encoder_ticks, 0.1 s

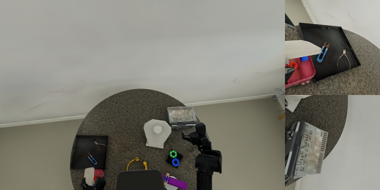R joints 11 -11 -15 -116 6 48 35, 462 -330 171, 78 22 -58, 27 -96 0, 107. L joints 58 36 -12 -144 11 45 43, 183 279 127, 69 28 -67, -14 -85 -50, 66. Camera 48 -6 1388, 48 -3 -88, -4 -100 1
2169,1921,1880,723,2122,2589,2452,107,2713,2456,1907,406,2174,2564,2533,66

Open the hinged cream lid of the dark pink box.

2169,1921,1880,723,2122,2589,2452,107,2787,2430,2094,341,2303,2586,2452,66
